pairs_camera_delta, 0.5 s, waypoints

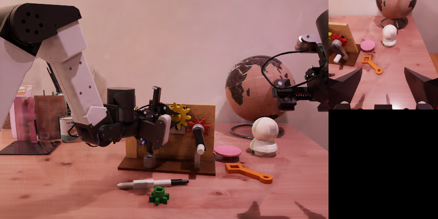R 275 -3 595, -1 36 93, 100 1 0, 74. L 29 21 786, 74 -9 66, 13 -95 -27, 22. Camera 350, 0 -97 -23

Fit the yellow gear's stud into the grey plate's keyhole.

R: position x=+0 y=+0 z=+0 rotation rx=+0.0 ry=-0.1 rz=+0.0 grip=+1 | L: position x=+0 y=+8 z=-1 rotation rx=-1.2 ry=+0.7 rz=-1.8 grip=-22
